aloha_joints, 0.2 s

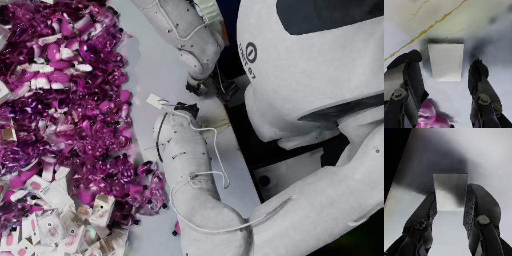R joints -160 83 112 -129 -30 10 36, 164 -148 12, 0 0 -100, 85 53 0, 30. L joints -2 -80 36 -97 36 -26 -48, 285 38 17, 0 0 -100, -81 59 0, 46. Camera 305 202 952, -8 -23 -97, -95 32 0
[-0.033, -1.389, 0.627, -1.694, 0.631, -0.457, -0.833, 0.39, -2.793, 1.451, 1.953, -2.243, -0.524, 0.171, 0.621, 0.25]

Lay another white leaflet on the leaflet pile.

[-0.058, -1.368, 0.624, -1.736, 0.622, -0.458, -0.844, 0.39, -2.792, 1.452, 1.952, -2.243, -0.523, 0.172, 0.621, 0.21]
